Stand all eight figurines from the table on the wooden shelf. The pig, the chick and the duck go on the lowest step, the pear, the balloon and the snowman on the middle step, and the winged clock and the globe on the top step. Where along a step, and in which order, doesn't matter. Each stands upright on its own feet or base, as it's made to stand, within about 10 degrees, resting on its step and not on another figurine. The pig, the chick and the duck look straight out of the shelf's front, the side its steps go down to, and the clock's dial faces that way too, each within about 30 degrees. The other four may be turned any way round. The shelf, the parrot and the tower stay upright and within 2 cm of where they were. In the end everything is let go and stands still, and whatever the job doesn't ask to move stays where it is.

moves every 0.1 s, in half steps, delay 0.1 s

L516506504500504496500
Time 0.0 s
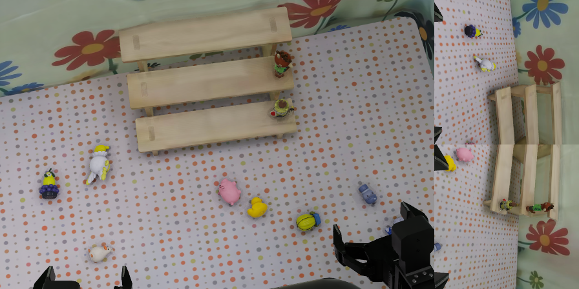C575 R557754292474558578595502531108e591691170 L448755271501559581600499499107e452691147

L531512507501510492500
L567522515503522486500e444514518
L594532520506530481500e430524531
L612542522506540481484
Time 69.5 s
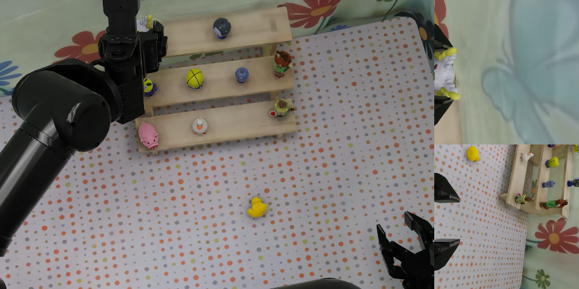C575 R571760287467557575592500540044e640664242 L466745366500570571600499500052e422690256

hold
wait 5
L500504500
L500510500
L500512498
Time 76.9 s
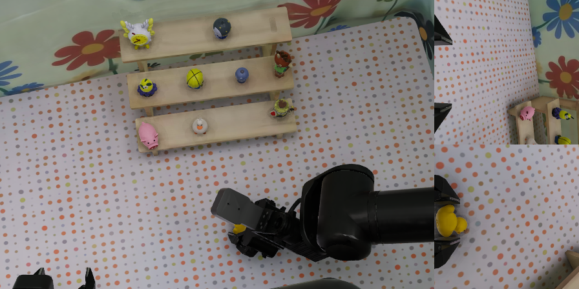C575 R509796291459589519540498592052e598692277 L438760267500570571600500499068e385663195

hold
hold
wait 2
R502496498 L514504505494494495500
R504490498 L525510511489490493500
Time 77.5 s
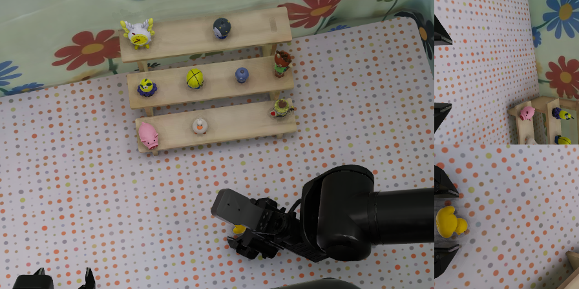C575 R509796290459589519540498592056e599692276 L438762266500572569600499501068e386665195

R515470495 L551512527480480482500
R525452495 L567518537470472475500
R561442498502516500500 L585516549465466470500
R593438500502530500500 L589520553461462468500
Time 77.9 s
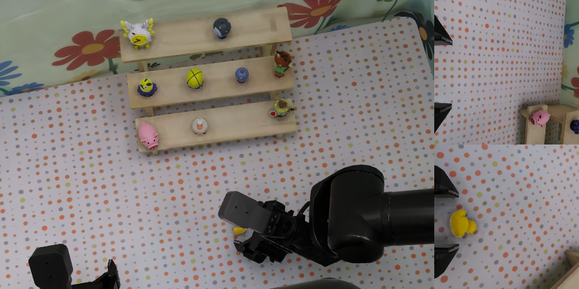C575 R515788289460589521544498590056e607687274 L451767270500587550596486523068e391677198

R611442495500536500500 L593520558461460466493
R611444493500536502500e600452432 L589522555457460467493
R611446493500536502500e592446425 L591524556455460465492
R613446492498538500500 L591526558455458465495e595590554
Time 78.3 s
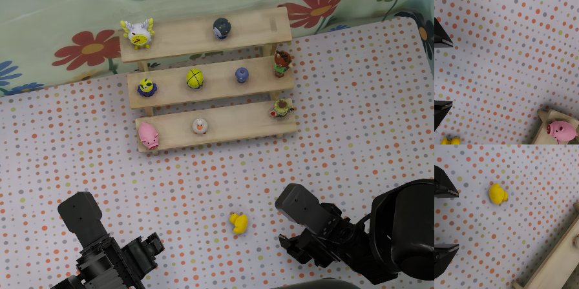C575 R539777288467589531566498575056e625676263 L471773278514597519579478557061e405698208

R613446492498538500500 L589528555453456467495e601578555
R611444495500538500500 L591528552453454465500
R605450495500536498500 L589528551453454465500
R595454494500534500500 L588530547449454465500
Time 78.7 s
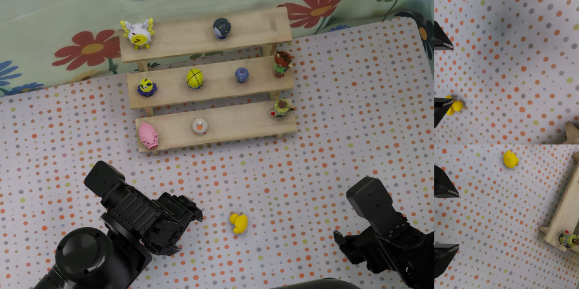C575 R561766287477589538584498554056e638662250 L490780287537593492551487585056e424711219

R567468495500524500500 L574536538457460469500
R543480494500516498500 L561540530464468476500
R519490496500508500500 L535532514481482488500e524496539
R506498497 L515518508496494496500e495490526
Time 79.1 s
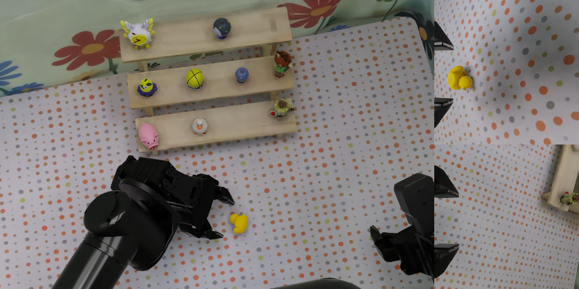C575 R571761286482589542590498543056e642654244 L504787292556580481528502596056e437715227

L498508502
L502500500
hold
hold
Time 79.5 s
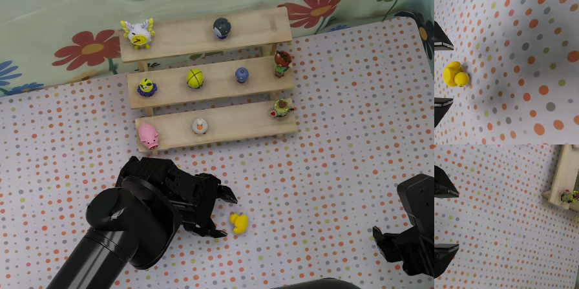C575 R571761286482589542590498543056e642653243 L504788292556581481529503596056e437714230

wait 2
L510510499
L519524496500502500500
L523530490
L523532492
L517522494e507496515
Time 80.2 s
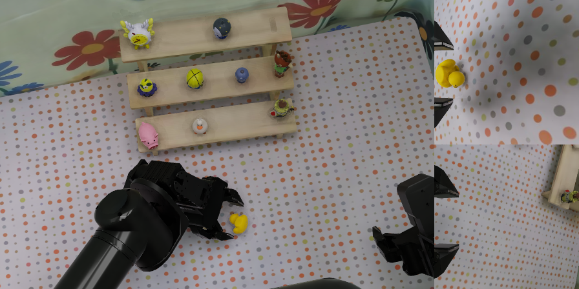C575 R571761286482589541590498543056e642653243 L508794291556581481529502596056e439714231

L510512497e499494514
L500506500500502502469
L498504500500500502469
L500502500500500500479
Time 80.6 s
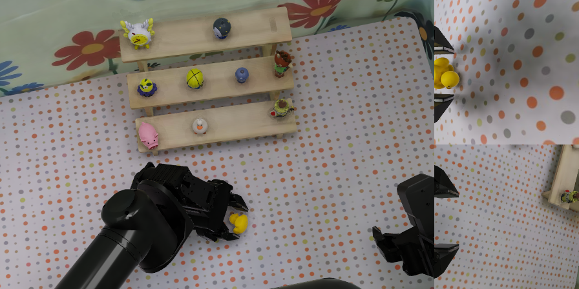C575 R571761286482589541590498543056e642653243 L509795290555581480530503595037e440714233

L502500500500500500489
L502494500500500500489
L502486500500500500489
L496472502514508505490
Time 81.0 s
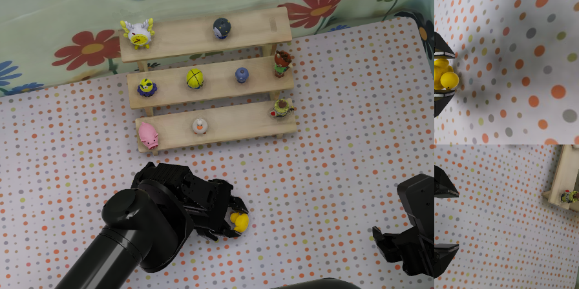C575 R571761286482589541590498543056e642653243 L509794290555581480530502595037e438714232

L489460505525516511490
L487474507548530517490e452490483
L485492510570542525490
L483500504571548529490
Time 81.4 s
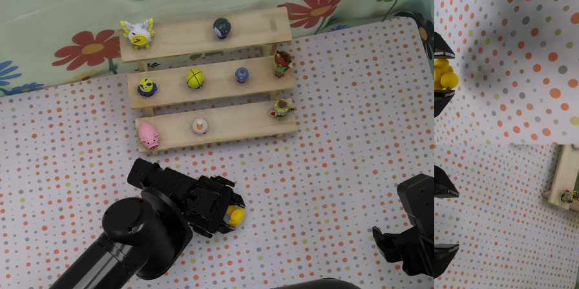C575 R571761286482589541590498543056e642653243 L505790294541591502549476584037e431712229

L490498503572548528490
L487500505570546527490
L486502501568546527490
L488502503568544527490e480498464
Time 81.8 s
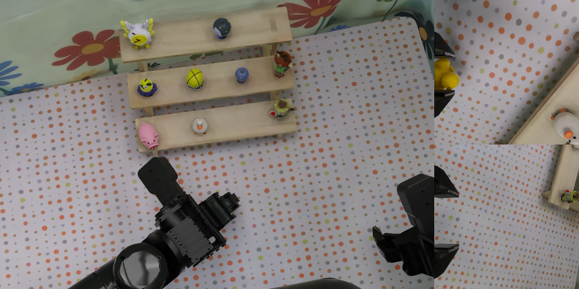C575 R571761286482589541590498543056e642653243 L502789297529587541579455541037e423710224

L484502500565542529490e486502462
L486506497566542527490
L482508500566542527490
L480512498565542529490
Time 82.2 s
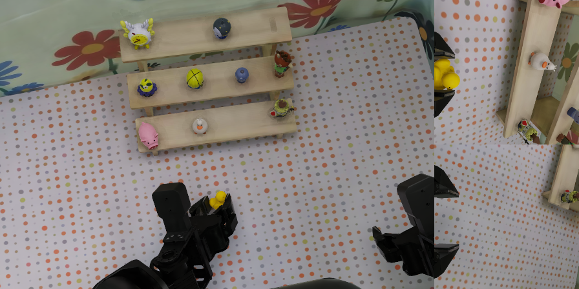C575 R571761286482589541590498543056e642653243 L499787300531562572593464490037e421710219

L480512500567542529490
L484520500561536528490
L486524501554532526490e557528496
L490526499529518515490e547522495
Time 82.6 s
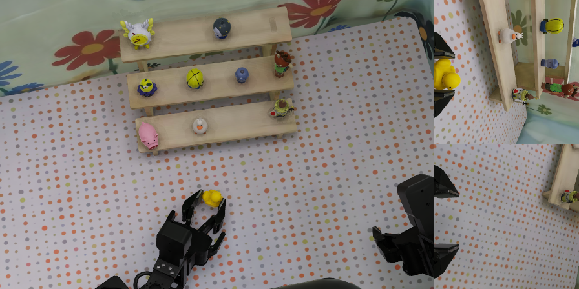C575 R571761286482589541590498543056e642653243 L497788301546530583588497452037e425712218

L484530500506502505490
L496512502
L500504500
hold
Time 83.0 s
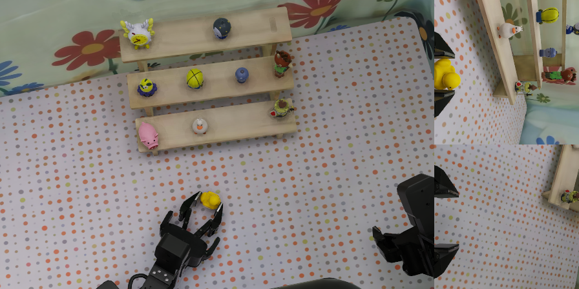C575 R571761286482589541590498543056e642653243 L496791301547529583587500451037e431715218

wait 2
L498506498
L498512496
L498514496
L498514498
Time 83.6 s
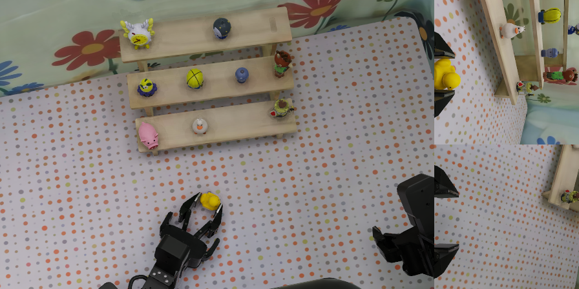C575 R571761286482589541590498543056e642653243 L496793300547529584587500451037e432715218

L498508500500498500519
L500504500500498500519
L500500500500500500515
L498500500500500500505
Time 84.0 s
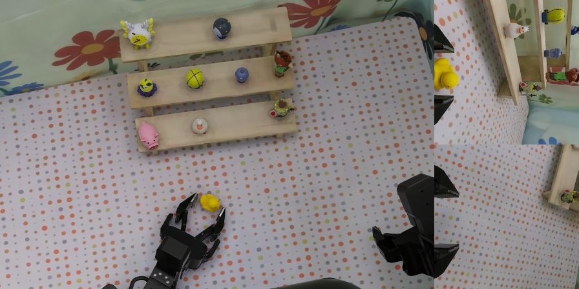C575 R571761286482589541590498543056e642653243 L496794300546529584588500452054e434716217

hold
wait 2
R486504503500496500500 L496500496
R469508505502494502500 L495496491
R436518516504484502500 L483484474
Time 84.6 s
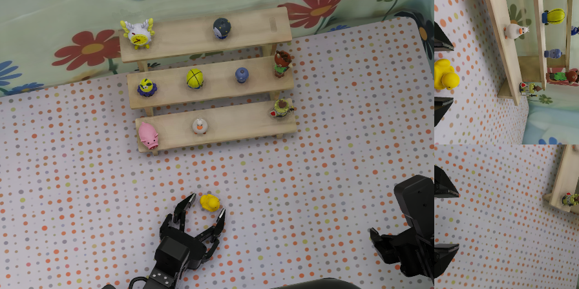C575 R568762286480589541589499545056e641657246 L495794300546529584588500452055e430715216

R411528521504476504500 L472474459
R386530528505470507500 L443462446493502505500
R380534530507468507500 L421448444487502507500
R374534529507466507494 L407438446487500507500
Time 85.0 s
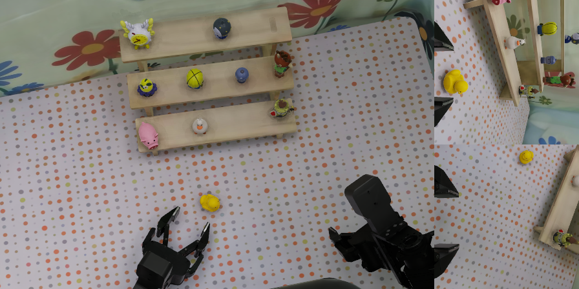C575 R547769289469587538578501562056e633670255 L482787290545534582588501452055e416706211

R376536529507466507494 L411436449487500505500
R376534531507468507494e427576543 L411438449487502505500e412406455
R378534530508468505500e422572536 L409440448485502507500e422398456
R377536525505468507500 L405440448485500509500
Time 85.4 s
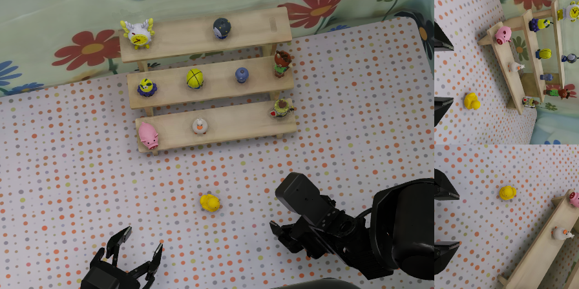C575 R522777294456584532560501580050e618684266 L463774279543545578588500452055e396687203

R379538526505466507500 L405438446485500509500
R401540528508472505500 L413444449487500507500
R421544522506478505500 L421450452487500507500
R458536514502488500500 L445466466489500505500
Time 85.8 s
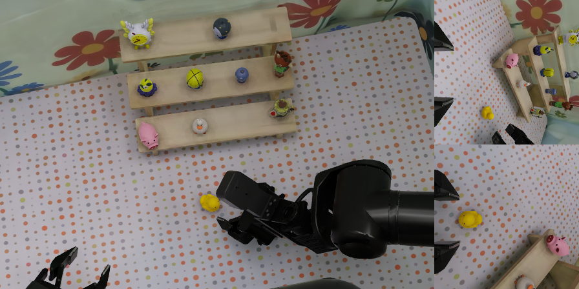C575 R500785297446581524542501591049e604693272 L443763270540554574588500452055e386667198

R485522510 L466478478494500503500
R495508508e493510493 L489490489
R498502504e499508492 L497498494
R498500502 L502500496
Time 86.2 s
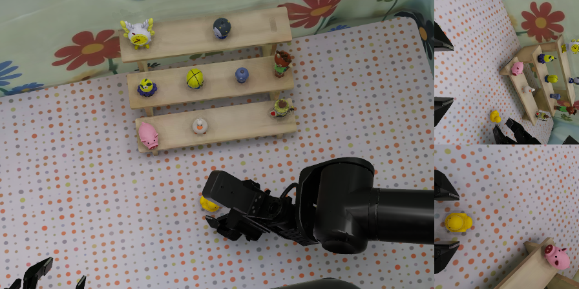C575 R499788298447581524541500591049e599696273 L439760267539557572588501452055e384658197

L502500496
R500498504
R500500504
hold
hold
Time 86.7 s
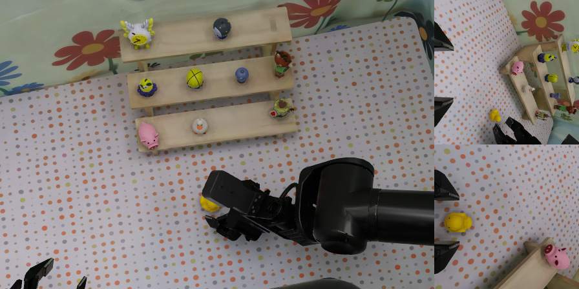C575 R498788299447581524541500591049e598697272 L439760267539557572588500452055e384658197

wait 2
R493512505
R487524511502498502500
R481530512
R483536508
R486524503
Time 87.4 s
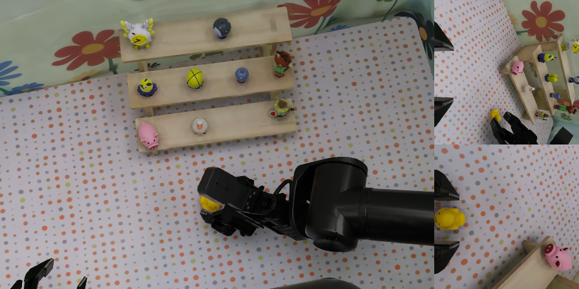C575 R495793302445580524540500592049e595698272 L439760267539557572588500452055e384658197

R494514499
R498508500500498500469
R500506498498498500469
R500502498500500500479
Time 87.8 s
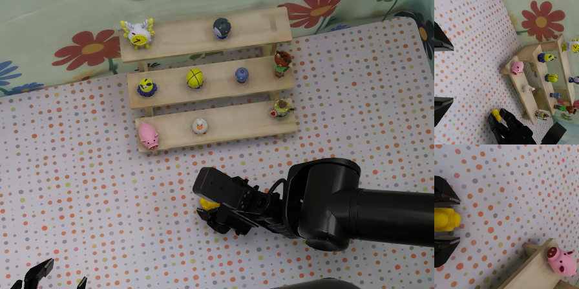C575 R494795302445580523539500592028e592699272 L439760267539557572588500452055e384658197

R500500500500500500491
R500494498500500500491
R498488498500500500491
R503462508500504500490
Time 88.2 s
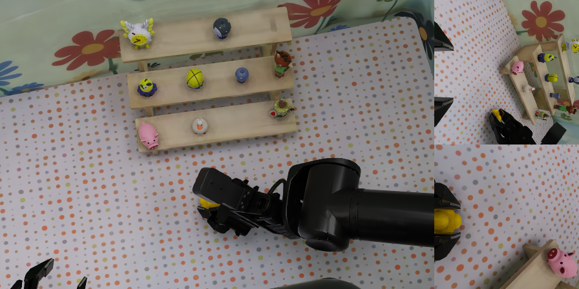C575 R494794301445581523539500592028e593699272 L439760267539557572588500452055e384658197

R506440519500508500490
R514426556502534500490
R524424583502558500490
R531440592500568502490e505522472
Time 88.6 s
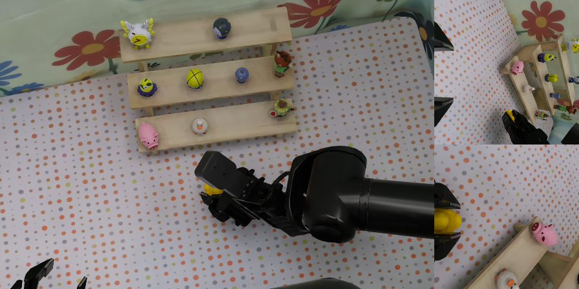C575 R498780313456581539565499576028e595699272 L439760267539557572588500452055e384658197

R533456594500570502490e489532467
R535482592498574502490
R535496594500578502490
R530512576500566502490
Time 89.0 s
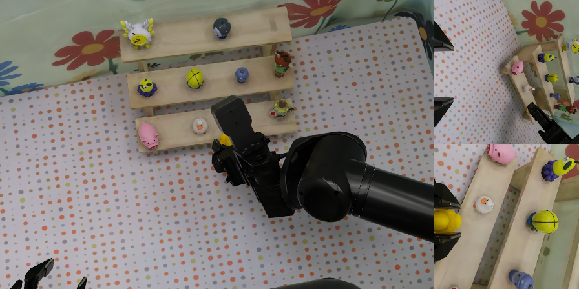C575 R505776331479581555593499537028e591703268 L439760267539557572588500452055e384658197

R522520557498554502490
R513520529498530500490
R501516508500510502490
R502510500
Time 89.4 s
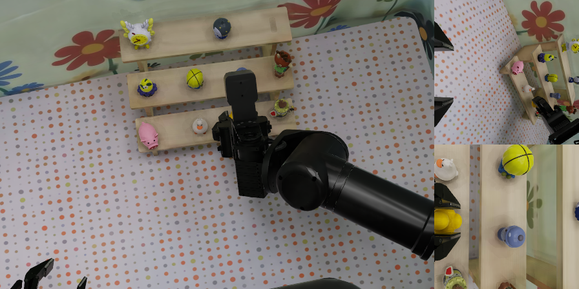C575 R508779338492581559599500513028e583707266 L439760267539557572588500452055e384658197

R502504500
hold
hold
R498504502500500502490
R498508504499500506490
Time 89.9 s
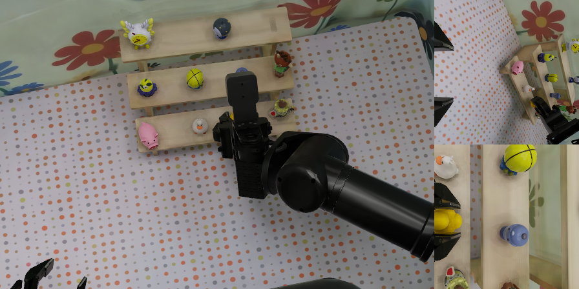C575 R508780338491581558599501513028e583707265 L439760267539557572588500452055e384658197

R500510502
R504510500
R504506500500500500521
R500504500500500500521
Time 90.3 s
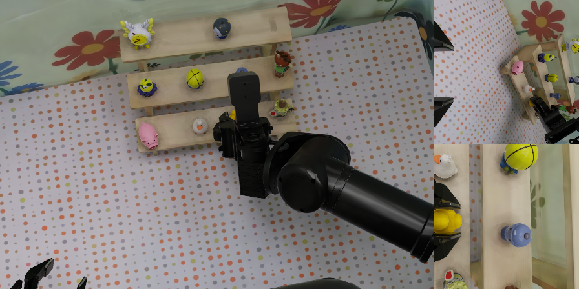C575 R508782339490581558599503513032e583707265 L439760267539557572588500452055e384658197

R500502500500500500515
hold
hold
hold
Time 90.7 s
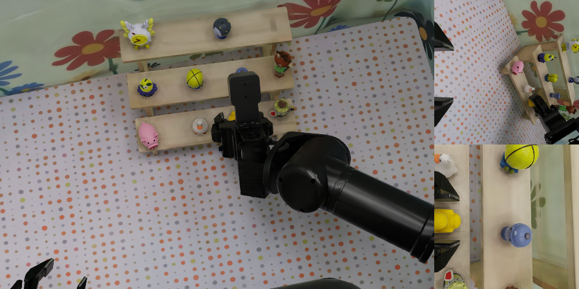C575 R508782339490581558599503513047e584707265 L439760267539557572588500452055e384658197

R500496496
R501492494
R508474481
R515458469
R550460449
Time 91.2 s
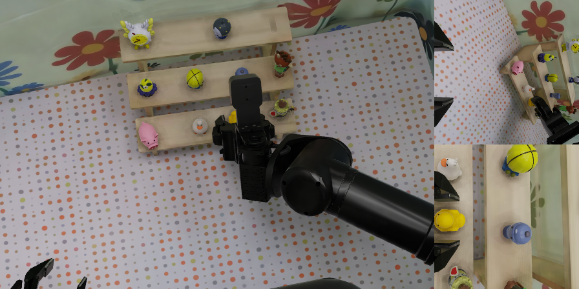C575 R509777335490581558599503513047e590706263 L439760267539557572588500452055e384658197

R581468432500498500500
R601478420
R601478420498498498500
R601480420
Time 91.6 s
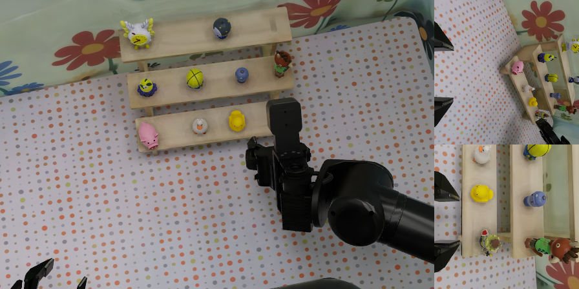C575 R527771321489581558599503515047e608701254 L439760267539557572588500452055e384658197

R601478422500498498500e595450433
R601478420e591438433
R601480420
R601480420498498496500
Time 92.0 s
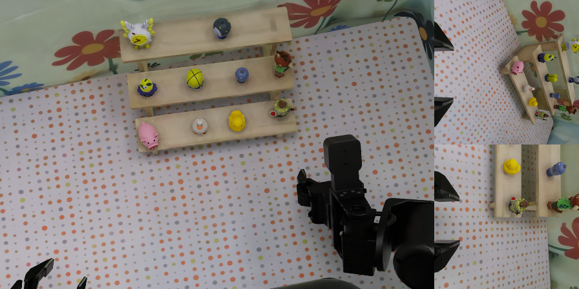C575 R547766305489580559599502516047e627688243 L439760267539557572588500452055e384658197

R601480418
R594482423
R586486426498498498500
R562492444
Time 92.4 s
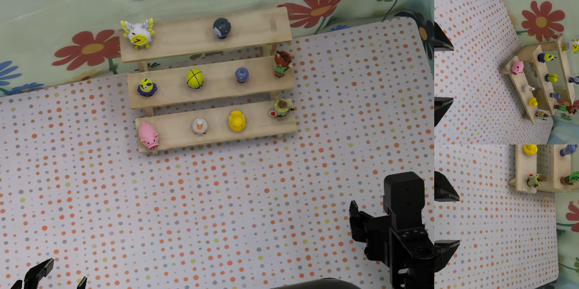C575 R566761292489580559599501516047e639670239 L439760267539557572588500452055e384658197

R542496460
R518498480
R505502490
hold
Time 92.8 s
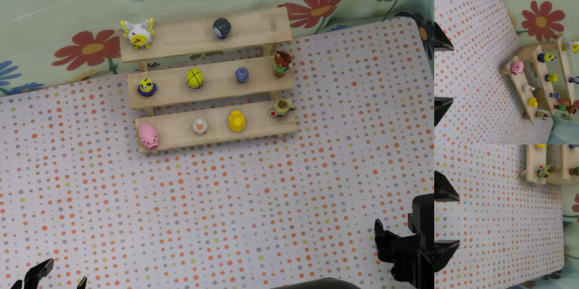C575 R572761287490581558599500517047e642661239 L439760267539557572588500452055e384658197

hold
hold
hold
hold
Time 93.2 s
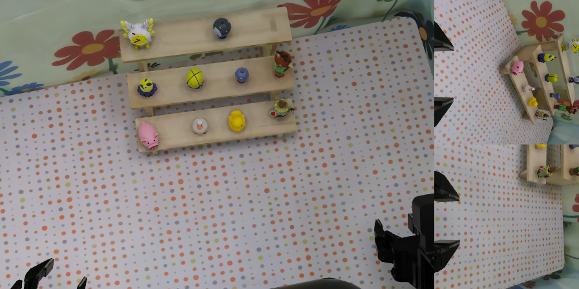C575 R571761287490581558599500517047e642661239 L439760267539557572588500452055e384658197

hold
hold
hold
hold
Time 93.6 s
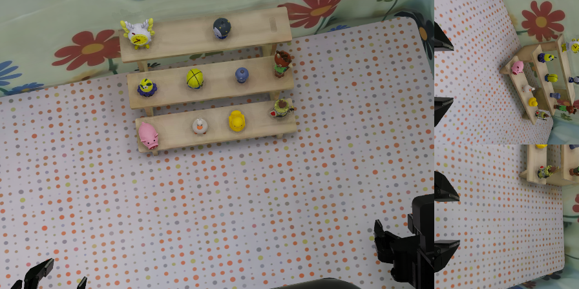C575 R571761287490581558599500517047e642661238 L439760267539557572588500452055e384658197

hold
hold
hold
hold
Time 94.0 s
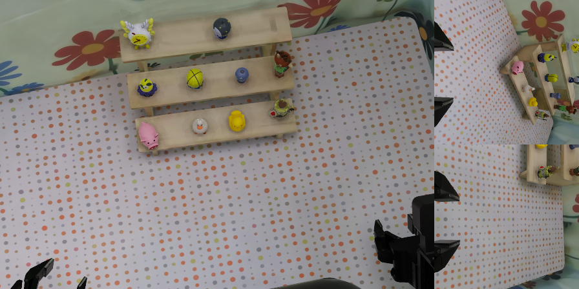C575 R571761287490581558599500517047e642661238 L439760267539557572588500452055e384658197

done
